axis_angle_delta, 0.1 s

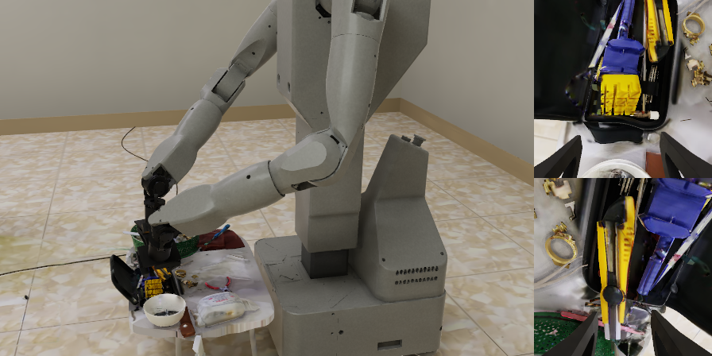R 523 -35 89, 5 2 -100, 94 34 5, 41. L 526 143 109, 10 -49 -87, -97 -22 2, 61. Base. Camera 554 1694 937, -20 -92 -34, -98 21 0

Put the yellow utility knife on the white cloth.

right position: 0.0 0.0 -0.3; rotation: 0.53 -0.78 0.34 0.4; gripper: 4.2
left position: 0.0 0.0 0.0; rotation: 0.41 -0.91 -0.09 0.1; gripper: 6.2
base: 0.0 0.0 0.0
